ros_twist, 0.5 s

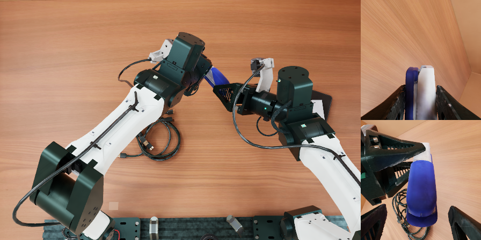R 330 -76 194, 53 72 -45, 29 -65 -70, 65. L 407 -19 180, 59 -39 -71, 50 -52 70, 29. Camera 20 24 888, 32 2 -95, -1 -100 -2

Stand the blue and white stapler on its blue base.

right_twist: {linear: {x: 0.008, y: 0.009, z: -0.007}, angular: {x: 0.00, y: 0.00, z: 0.00}}
right_gripper: {position: 0.064}
left_twist: {linear: {x: 0.000, y: 0.000, z: 0.000}, angular: {x: 0.00, y: 0.00, z: 0.00}}
left_gripper: {position: 0.000}
